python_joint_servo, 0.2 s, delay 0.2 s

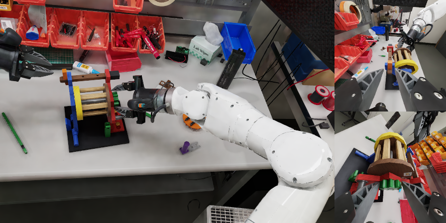R joints 32 -56 -52 -87 49 -28 15, 556 20 139, 31 81 -49, 65 20 73, 51. L joints -31 -45 54 -48 -97 -2 -80, 565 220 225, 23 -83 -50, -96 -28 3, 26. Camera -15 -8 858, 60 -15 -79, 0 -98 18
right.servo_j([0.563, -0.971, -0.912, -1.515, 0.850, -0.489, 0.269])
right.gripper.move(0.051)
left.servo_j([-0.535, -0.782, 0.941, -0.846, -1.697, -0.038, -1.399])
left.gripper.move(0.026)

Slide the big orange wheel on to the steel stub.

right.servo_j([0.572, -0.960, -0.915, -1.522, 0.848, -0.486, 0.275])
left.gripper.move(0.025)
